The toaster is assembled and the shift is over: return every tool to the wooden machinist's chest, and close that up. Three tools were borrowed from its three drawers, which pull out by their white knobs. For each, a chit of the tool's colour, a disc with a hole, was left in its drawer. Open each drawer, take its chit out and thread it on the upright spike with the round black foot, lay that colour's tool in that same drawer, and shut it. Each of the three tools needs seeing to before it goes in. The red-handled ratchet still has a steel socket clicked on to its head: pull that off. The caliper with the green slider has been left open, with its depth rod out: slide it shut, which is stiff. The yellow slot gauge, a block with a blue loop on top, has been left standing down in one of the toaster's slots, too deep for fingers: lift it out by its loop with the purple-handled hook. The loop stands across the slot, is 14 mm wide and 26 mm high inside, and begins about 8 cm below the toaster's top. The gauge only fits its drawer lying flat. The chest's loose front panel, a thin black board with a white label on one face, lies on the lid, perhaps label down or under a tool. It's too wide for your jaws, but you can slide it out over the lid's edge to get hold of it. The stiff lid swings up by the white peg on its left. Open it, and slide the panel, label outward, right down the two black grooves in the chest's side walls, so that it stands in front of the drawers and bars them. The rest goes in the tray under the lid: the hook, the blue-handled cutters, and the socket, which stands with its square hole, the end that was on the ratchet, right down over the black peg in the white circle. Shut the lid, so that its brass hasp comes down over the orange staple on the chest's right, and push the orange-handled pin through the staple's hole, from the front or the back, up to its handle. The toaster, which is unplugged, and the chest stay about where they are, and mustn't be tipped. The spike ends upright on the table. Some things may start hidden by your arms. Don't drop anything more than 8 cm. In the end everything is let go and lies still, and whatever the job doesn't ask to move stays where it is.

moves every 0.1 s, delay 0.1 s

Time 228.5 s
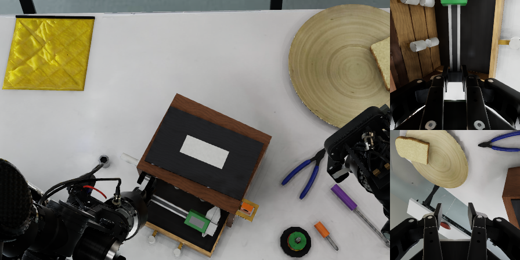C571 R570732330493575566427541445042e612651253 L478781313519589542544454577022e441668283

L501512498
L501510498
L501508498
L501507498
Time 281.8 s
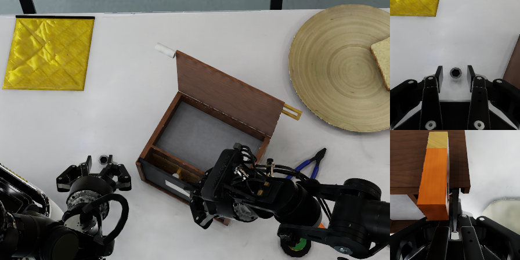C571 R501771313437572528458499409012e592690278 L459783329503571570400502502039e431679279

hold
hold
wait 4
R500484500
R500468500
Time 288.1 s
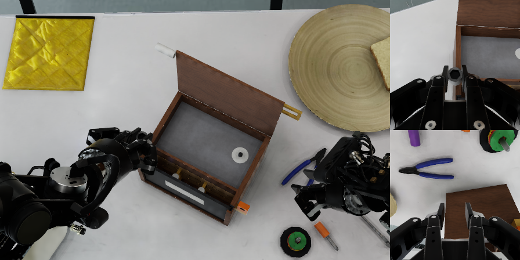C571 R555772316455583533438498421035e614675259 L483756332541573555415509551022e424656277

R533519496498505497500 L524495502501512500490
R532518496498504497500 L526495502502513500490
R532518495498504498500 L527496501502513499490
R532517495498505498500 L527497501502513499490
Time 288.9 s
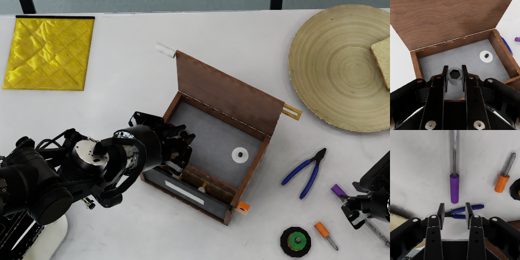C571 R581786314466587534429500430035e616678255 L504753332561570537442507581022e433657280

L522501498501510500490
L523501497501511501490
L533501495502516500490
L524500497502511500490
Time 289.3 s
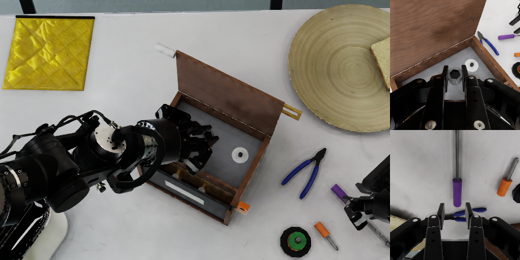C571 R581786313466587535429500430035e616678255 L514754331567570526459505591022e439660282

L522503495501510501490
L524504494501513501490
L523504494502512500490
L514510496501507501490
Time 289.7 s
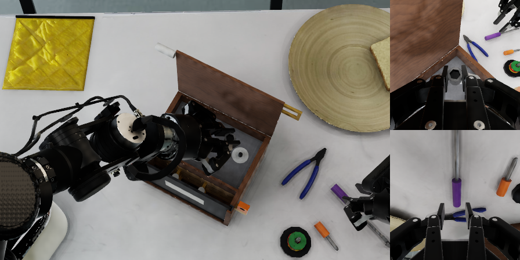C571 R581786313466587535429500430035e616678255 L521755329569570517472504596022e445663283

L509513497501505501490
L506513496501504500490e501517500
L505510497500503500490e499516500
L502510498
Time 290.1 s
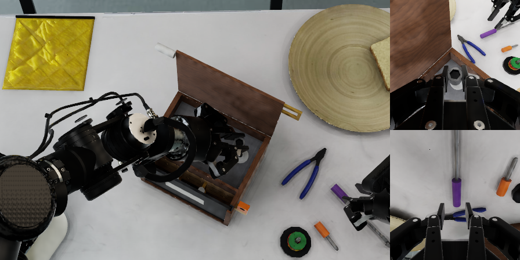C571 R581786313466587535429500430035e616678255 L524759328569571513479502598022e448667284

L503507499500502500490
L505506497
L504507498501502500490
L504507498
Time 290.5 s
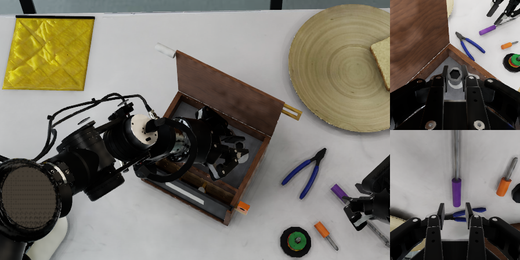C571 R581786313466587535429500430035e616678255 L525762328569571512482502598022e449671284

L503504499500502500490
L502501499
Le496504499
Le496504500
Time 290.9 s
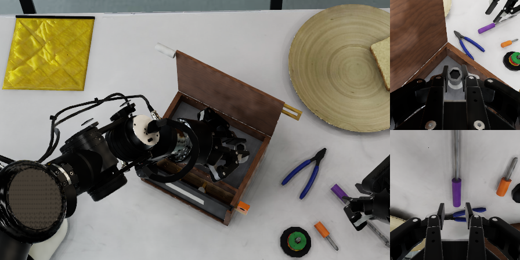C571 R581786313466587535429500430035e616678255 L525763328569571510484502599022e450672284

hold
hold
L502498501
hold
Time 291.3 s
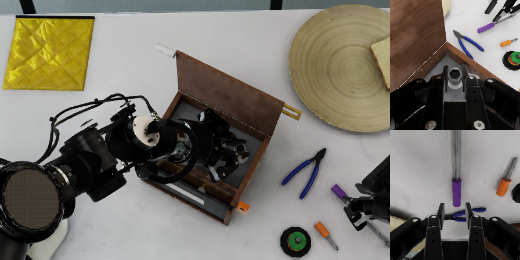C571 R581786313466587535429500430035e616678255 L525764328569571510484502599022e449673284

hold
hold
hold
L500502500
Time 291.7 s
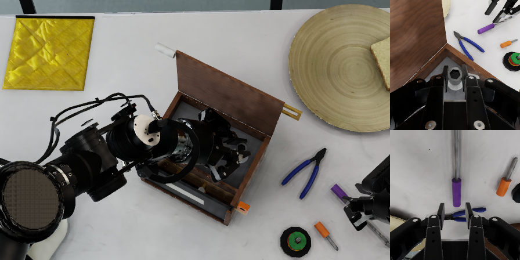C571 R581786313466587535429500430035e616678255 L526763328569571510484502599022e449673283

L501505500
L501506498
L501506497
L500506498
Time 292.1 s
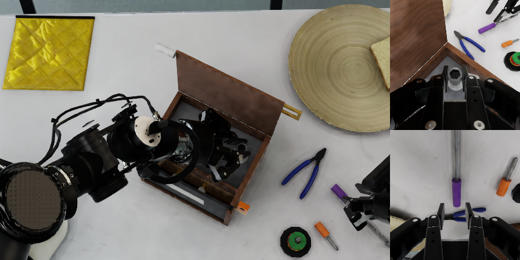C571 R581786313466587535429500430035e616678255 L526765328569571511483502599022e450674283

L500506499
L500506499
L500506498e497510498
L500506498e496511498
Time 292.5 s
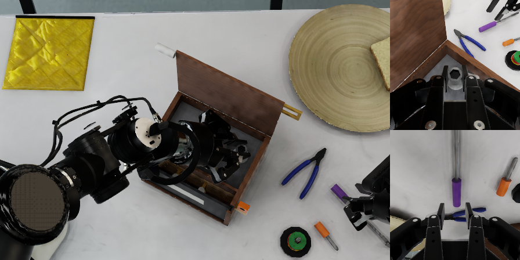C571 R581786313466587535429500430035e616678255 L526766328569571510484501599022e450676283

L499507499
L498507499
L498505499
L499502499
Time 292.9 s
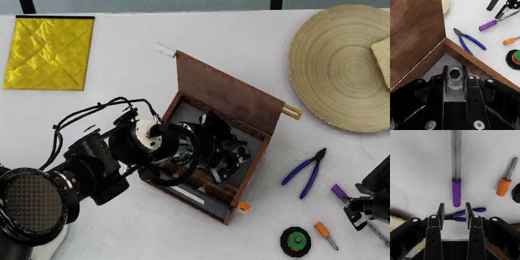C571 R581786313466587535429500430035e616678255 L526768328570571511484502599022e449679283

L499502499
L499502499
L499502499
L499502499
L499502499
L499502499
L499502499
L499502499
L499502499
L499502499
L499502499500500500514
L499502499500500500507
L499501499
hold
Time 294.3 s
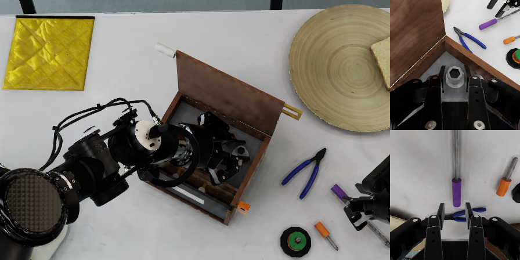C571 R581786313466587535429500430035e616678255 L526769328570571510484502599029e449678283

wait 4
L499490500
L497481499
L495476501
L494476502
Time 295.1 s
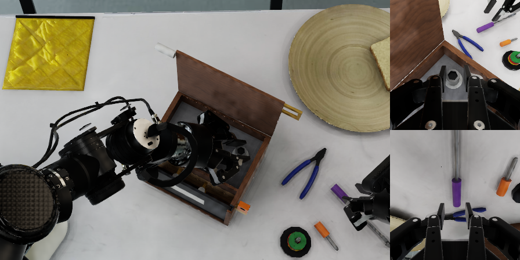C571 R581786313466587535429500430035e616678255 L525764327570571510484502599029e447675283

L496485502
L498494502
hold
hold
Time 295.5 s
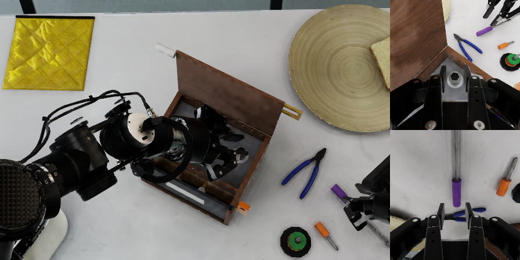C571 R581786313466587535429500430035e616678255 L524759327570571511484502599029e444671283

hold
R499508501
R498515501
R497516500
R497514499
R498511500
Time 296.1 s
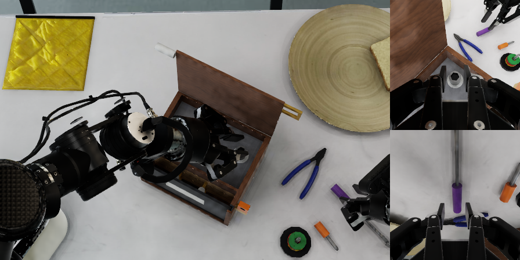C571 R581791314466587535429500430035e615681256 L524759327570571511484502599029e444671283

R498508500
R498507500
R498508500
R498509500
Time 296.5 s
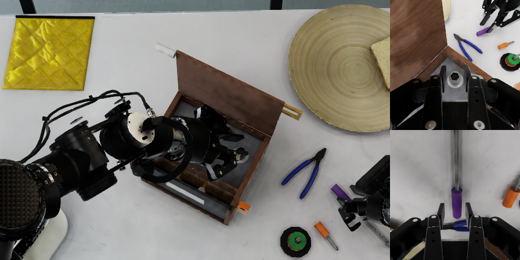C571 R580793314466587535429500430035e614683257 L524759327570571511484502599029e444671283

R498508500
R498505500
R499503500
hold
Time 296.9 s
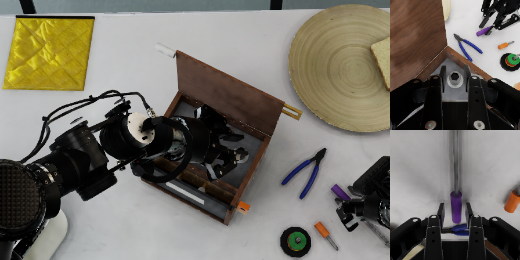C571 R580795315466587535429500430035e613685258 L524759327570571511484502599029e444671283

hold
hold
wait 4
R500500499499500501465
R500500499499500501465
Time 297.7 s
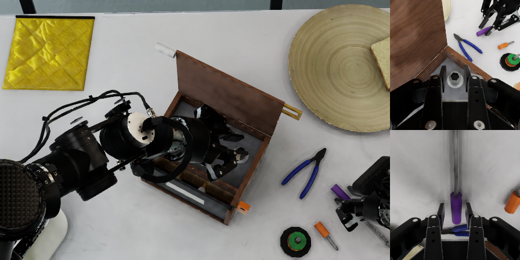C571 R580796314465587534429499430022e613685259 L524759327570571511484502599029e444671283

R500500501500500500478
R500500500500500500485
R500500500500500500485
R500500500500500500485
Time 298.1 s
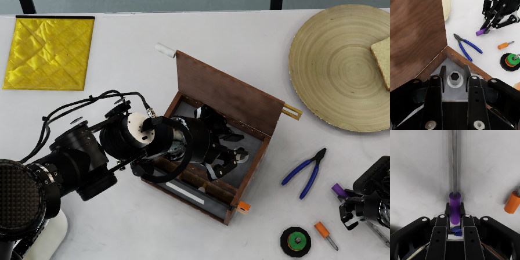C571 R580796314465587534429499430016e613685258 L524759327570571511484502599029e444671283

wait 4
R500491500 L488496508504502503500
R500482500 L476492516507504505500
R501477503 L470488522509504506500
R501485504 L482492515506502503500
R494482505501499500490 L482491514506502503500
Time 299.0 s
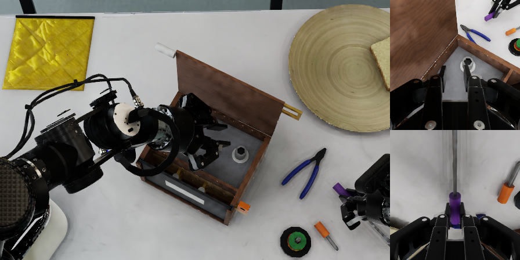C571 R579790314465587534429499430016e615681257 L514756333565574514489491599029e441666283

R487476504500498501490 L475491516507504506500
R483470507500498501490 L470487521509504506500
R490481506 L483490515506502503500
R486483507501498501490 L481491513506502504500
